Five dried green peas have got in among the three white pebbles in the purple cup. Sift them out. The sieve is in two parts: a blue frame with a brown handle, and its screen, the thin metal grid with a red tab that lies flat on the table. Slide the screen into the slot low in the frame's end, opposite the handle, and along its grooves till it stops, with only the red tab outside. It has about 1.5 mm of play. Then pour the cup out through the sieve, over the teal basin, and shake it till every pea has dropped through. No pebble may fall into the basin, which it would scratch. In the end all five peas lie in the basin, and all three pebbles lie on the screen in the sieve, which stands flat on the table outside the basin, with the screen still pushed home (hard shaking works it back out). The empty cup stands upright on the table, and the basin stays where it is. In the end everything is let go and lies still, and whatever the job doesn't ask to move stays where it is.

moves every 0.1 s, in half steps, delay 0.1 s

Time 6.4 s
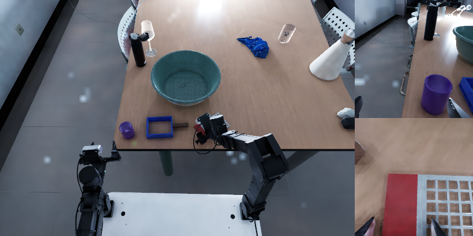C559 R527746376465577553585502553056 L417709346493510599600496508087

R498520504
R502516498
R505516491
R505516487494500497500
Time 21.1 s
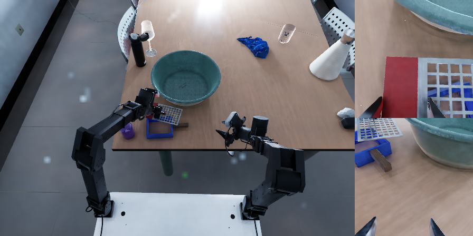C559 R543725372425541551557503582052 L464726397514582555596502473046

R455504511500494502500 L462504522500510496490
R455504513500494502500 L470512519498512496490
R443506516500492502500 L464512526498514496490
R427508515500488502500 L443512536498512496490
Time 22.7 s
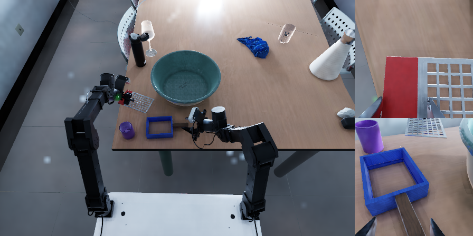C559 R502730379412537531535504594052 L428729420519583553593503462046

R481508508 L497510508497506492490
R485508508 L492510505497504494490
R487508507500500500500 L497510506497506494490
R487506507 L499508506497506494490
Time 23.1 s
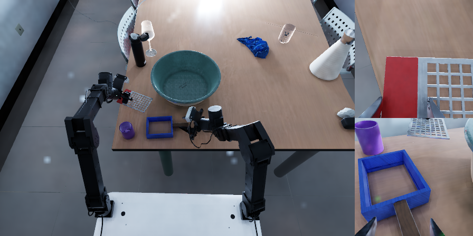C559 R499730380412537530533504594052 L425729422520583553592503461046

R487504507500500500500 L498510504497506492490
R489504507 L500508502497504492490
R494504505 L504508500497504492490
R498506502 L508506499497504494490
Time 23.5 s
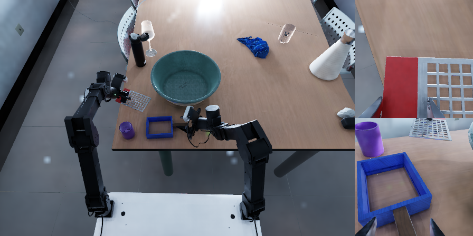C559 R496731381411536529532503595052 L423730423520583553592503460046

R500504504 L510506499497504494490
R500504504 L510506497497504492490
R502504502 L510508497497504492490
R502506502 L512508497497504494490
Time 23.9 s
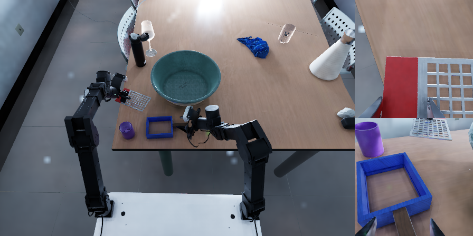C559 R496731381411536529532503595052 L424730423521583552591503460046

R502504502 L508506497
L504502500
hold
hold
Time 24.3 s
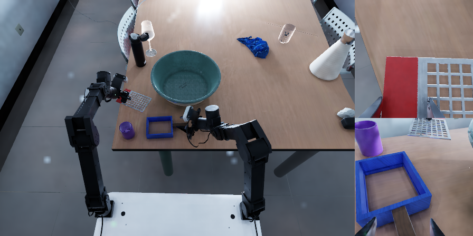C559 R496731381412536529533503594052 L424731423523583551591501459046

hold
hold
R492524503502484502500
R484546506504470502500
R482550500504462500500
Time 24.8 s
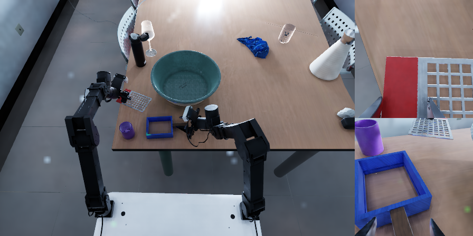C559 R495734382410536525528504596052 L425731423523583551591500459046

R481540494504462500500
R487528491504470502500
R493526489502480502500
R497512492500488502500
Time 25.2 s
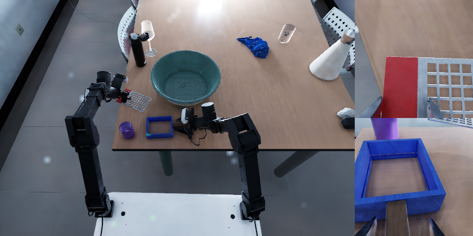C559 R493742382407536508510502600052 L425731423523583551591500459046

R499502494500494502500
R500496496500496502460
R500496496500496502460
R500498496500496502462
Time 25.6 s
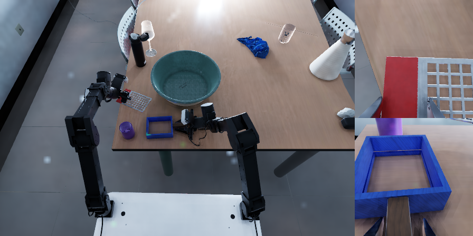C559 R492744381407536506507502600030 L425731423523583551591500459046

R500498496500498502479
R500498498500498502480
R500498498500498502480
R498488498500508502480
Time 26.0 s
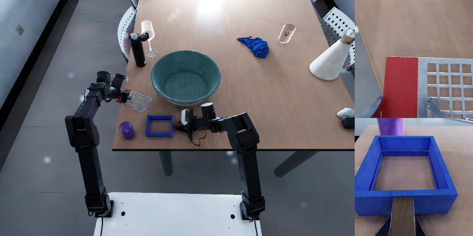C559 R492743381407535505506502600021 L425731423523583551591500459046

R496480498500518500490
R496480504500530500490
R493480509502538500490
R493484513504540502490 L500514500
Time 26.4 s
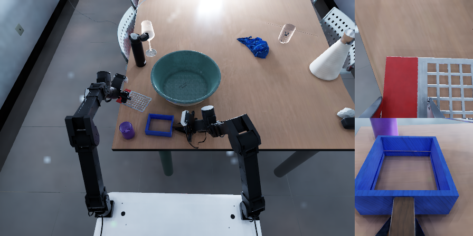C559 R492743380408536515517503598020 L425731423523583551591500459046

R493484515504542502490 L500528498
R495484515504538502490 L500538500
R498484516504534502490 L500540502
R499486514504522502490 L500522504
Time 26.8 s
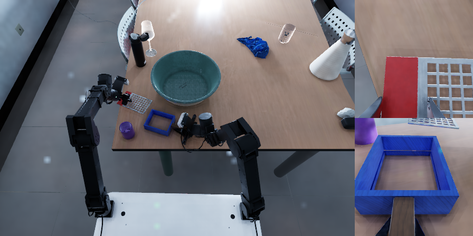C559 R491743380414537534538503592020 L425736422523583550591500458046

R501488514504520502490 L500518504
R501490512504522502490 L498520502
R501490510504522502490 L498524502
R501490510504516502490 L500516500
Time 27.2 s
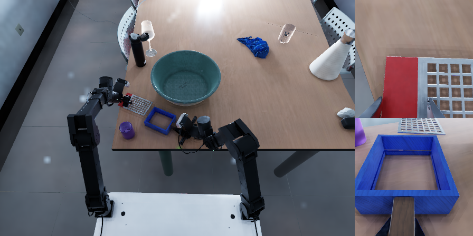C559 R490743380418538543548502588020 L425740422523583551591500458046

R503492512504512500490 L500512502
R503496512504510500490 L500512502
R503498512504508500490 L500516502
R505502510502508498490 L500518500
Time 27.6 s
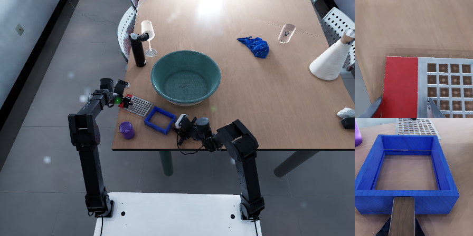C559 R490743381420537546551502586020 L425742423523583551591500458046

R503504508502508498490 L500516500
R503504508502508498490 L500508502
R505502510502508498490 L500504502
R507502509502508498490
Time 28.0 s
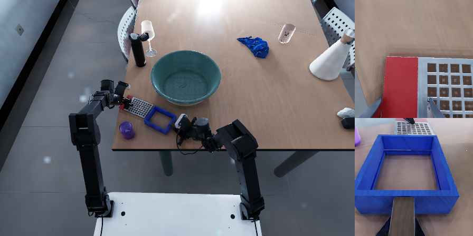C559 R490743381420537547551502586020 L425744422523583551591500458046

R507502507502508498490
R505502508502506498490
R505502508
R505502506
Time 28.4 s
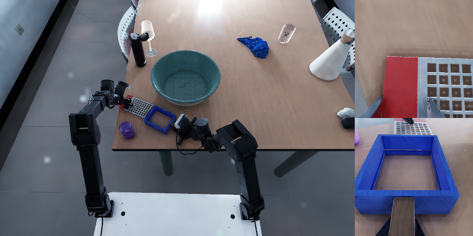C559 R490743381421537548552501585020 L425745423523583551591500458046

R505502506
R502502504
hold
hold
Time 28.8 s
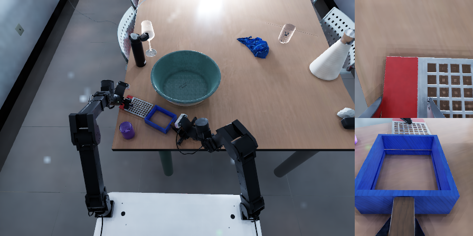C559 R490743382421537549553501585020 L425745423523583551591500458046

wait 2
L499498492504498498490
L498498484506498495490
L498488482509496493490
L497482486512496495490
L500482496510498495490
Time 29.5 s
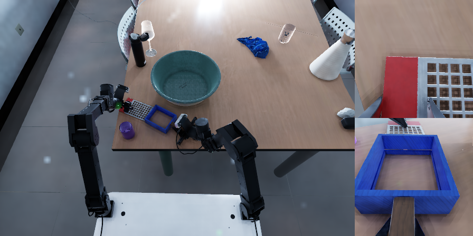C559 R490743382421537549553501585020 L425746419525581553591499459046

L500484502506498497490
L504488500
L508488497
L512488497
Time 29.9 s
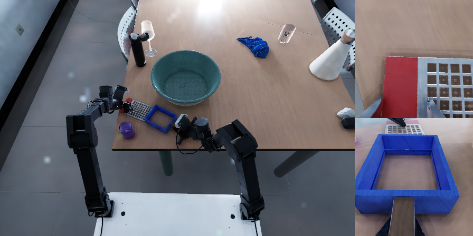C559 R490743382421537549553501585020 L425746418526580555592498460046

L512488495
L509490493
L509492487
L515496484
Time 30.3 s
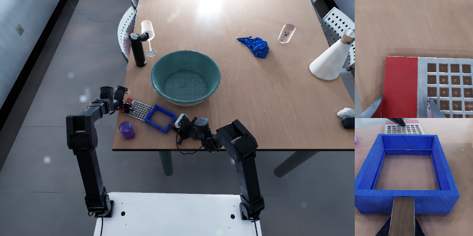C559 R490743382421537549553501585020 L426745417524579556592500461046

L520498482
L531500485498508498490
L539504488496512496490
L539504488494512497490
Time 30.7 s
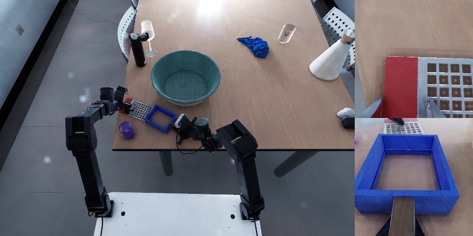C559 R490743382421537549553501585020 L426744416522578559593502463046

L541506488494516497490
L533508493494516497490
L524504498496514496490
L522502498496514498490
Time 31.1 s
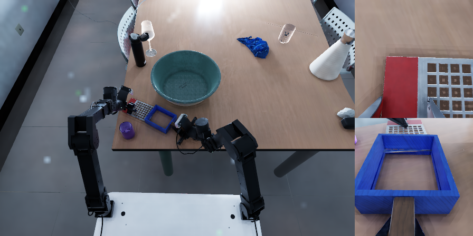C559 R490743382421537549553501585020 L431744416526578556590501457046

L520502498496514498490
L516502496498510498490
L509502493498506498490
L507502493
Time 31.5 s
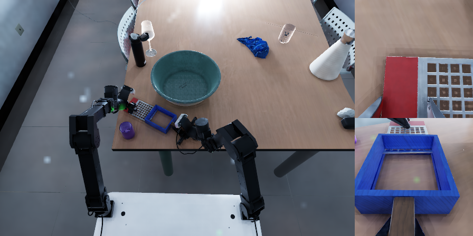C559 R490743382421537549553501585020 L433744417529579555588500452046

L507502493
L507502493
L507502493
L507502493
L507502493
L505502493
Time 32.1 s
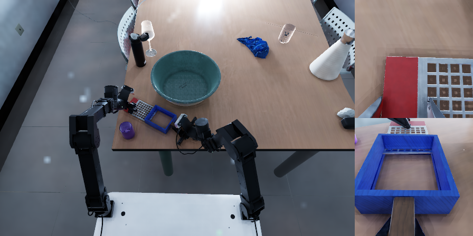C559 R490743382421537549553501585020 L433744417530578554587501451046

L504502496
L502502496
R504500502
R504500502
L521502492498502500490
L541502486500506500490
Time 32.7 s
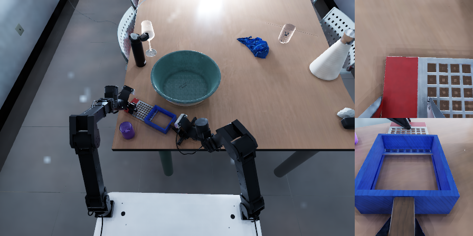C559 R490743381421537549553501585020 L434745416531579553587499450046

R502500502 L558498474
R502500504 L555494470
R502500504 L555494470
R502500504 L557494468
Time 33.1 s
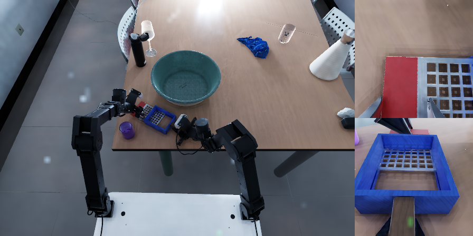C559 R490744381421537548553501585020 L445745410534579551585498447046

R502500504 L529496485502496502514
R502500504 L498496504502496502510
L479500514491496487506
L476504518481498474500
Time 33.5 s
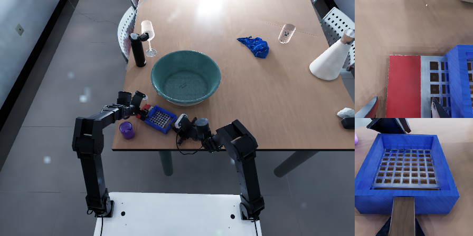C559 R490744382422538550554501584020 L451744407535579550584497447055

R498500496 L474506519479498468500
R491500489498494502490 L476504517479496468500
R491500487498494502490 L493498509479498468500
R491500489498494502490 L504494504477498468500
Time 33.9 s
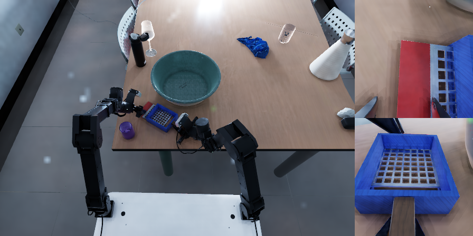C559 R491743383423538552556500583020 L448745409553576538580470448055

R491500489498494502490 L516498494486496481483
R491500489498494502490 L525504487493496495483
R493500491 L525506491500496504477
R493500493 L522506496503494506485
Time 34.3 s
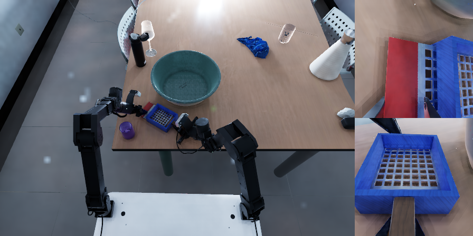C559 R491743383423538552556500583020 L453745405563571530574455450036

R495500492 L514502501507492505492
R495500492 L509500505507492505500
R495500494 L507498507505494506500
R495500494 L505498508502496504500
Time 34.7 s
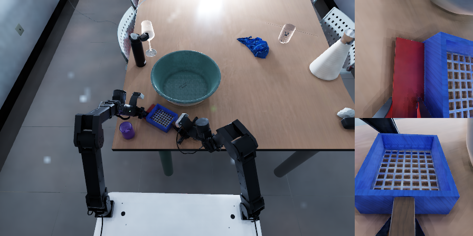C559 R491744383423538552556500583020 L456745403562572531575456451025

R496498496 L505498508
R496498496 L505498508
R495500494 L497470512508498501500
R496500496 L490444517514500503500
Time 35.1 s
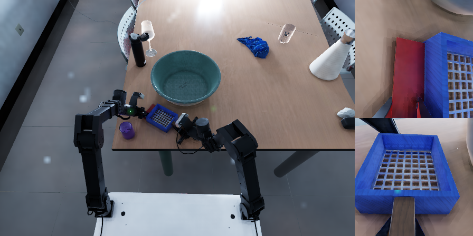C559 R491744383423538552556500583020 L456745403562572531576456452025

R496498496 L479418516520502500504
L474400517528502499500
R503498506 L467400489534504497528
R505498508 L455420456532502501527
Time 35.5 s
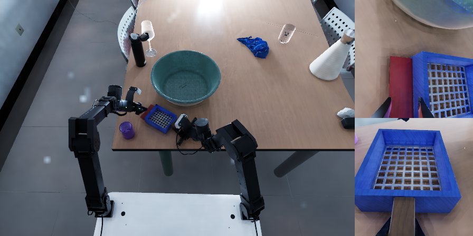C559 R490744381421538549553502585020 L454731403564568537574460446034

R505498508 L451444449530500503539
R505498508 L453454456532500503526
R505498508 L456462462530500503513
R505498508 L452476461530498503510
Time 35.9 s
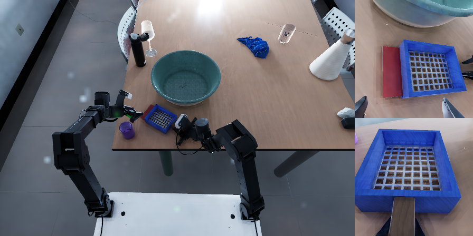C559 R490744381421538549553502585020 L447721391566560545572468438077

R503498506 L447486457530500503509
R502498504 L446494459530500503505
R502498504 L446500461530500503500
R502498504 L444506461530500503500
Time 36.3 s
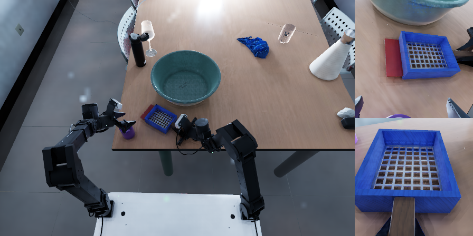C559 R490744381421538549553502585020 L439719380568551553571476433086

R502498504 L444508461531500505500
R502498504 L446508463531500505500
R502498504 L452506467527502505500
L459506472523502506500
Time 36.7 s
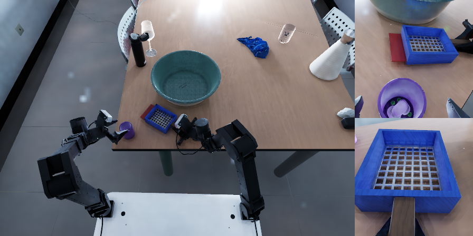C559 R490744381422538549554501584020 L431721370569542559570486430086

L466506477519500504500
L474506484513500505500
L477504488511498505500
L479506490510498503500
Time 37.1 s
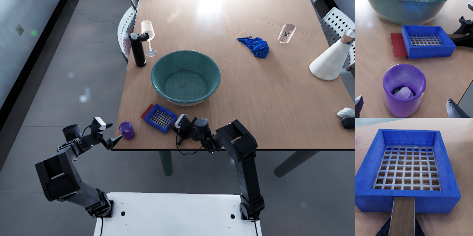C559 R490744381422538549554501584020 L426722366570536562568493427086

L479506490508498503500
L479506494506498503500
L481508492504498504500
L483508492504498504500
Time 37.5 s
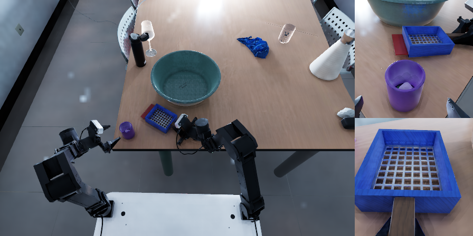C559 R490744382422538550554501584020 L424722363570533563568496427086

L483508492504498504500
L486508497
L488508501
L490506503
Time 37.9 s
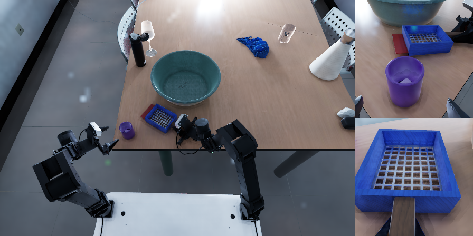C559 R490744382422538550554501584020 L422722362570531564568498427086

L490506503
L490506503
L490506503
L492504503
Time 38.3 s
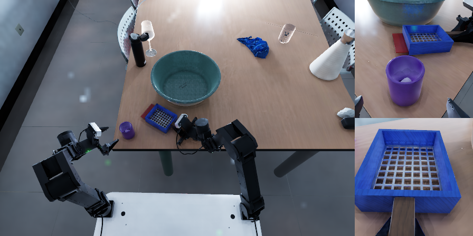C559 R490744382422538550554501584020 L422722361570531564568498427086

L494502503
L496502502
L496502502
hold
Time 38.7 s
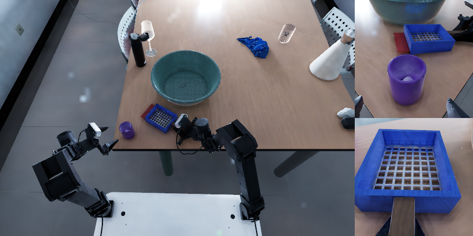C559 R490744382422538550554501584020 L422723362569532565568498427086

hold
hold
R499472490 L511522511504500496500
R498442482 L520542520507500491500
R494418479 L527542525511500489500
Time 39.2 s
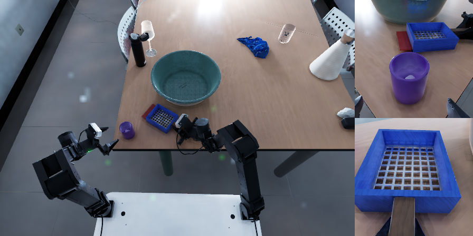C559 R492742381424540551556501583020 L422726363569531565569499428086

R490410477502494504490 L525530528513500491500
R491426475500494504490 L523522526511502491500
R493430475500494502490 L524516524509500493500
R493426473500494502490 L526512523507500493500
